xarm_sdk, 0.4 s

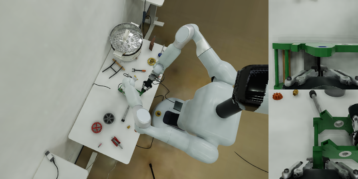R 426 -73 44, 20 67 -71, 96 -28 2, 20. L 548 -38 20, 2 -1 -100, -96 26 -2, 6. Camera 390 213 1336, 9 -21 -97, -93 -37 0
right.set_servo_cartesian([425.7, -73.1, 44.4, 178.7, -44.4, 74.8])
right.set_gripper_position(189)
left.set_servo_cartesian([547.8, -37.9, 19.5, -178.8, -0.1, -105.3])
left.set_gripper_position(60)

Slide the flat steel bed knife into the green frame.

right.set_servo_cartesian([425.7, -73.1, 44.4, 178.8, -44.3, 74.8])
right.set_gripper_position(344)
left.set_servo_cartesian([549.0, -38.6, 19.6, -178.4, -0.3, -105.5])
left.set_gripper_position(215)
